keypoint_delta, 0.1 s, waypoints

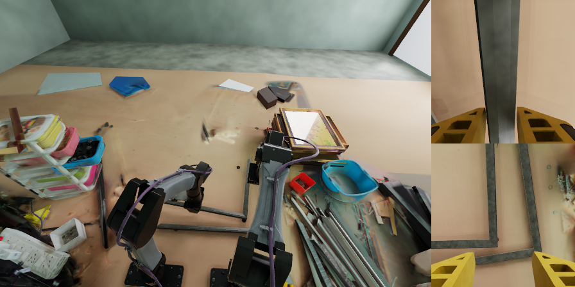R 172 574 371, 7 95 32, 98 0 -21, 42. L -81 769 361, -1 100 0, 19 0 98, 20. Camera 813, 1 71 70, 100 -1 0

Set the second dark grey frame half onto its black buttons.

R499500499500499502500500501 L499499500499500480506500519
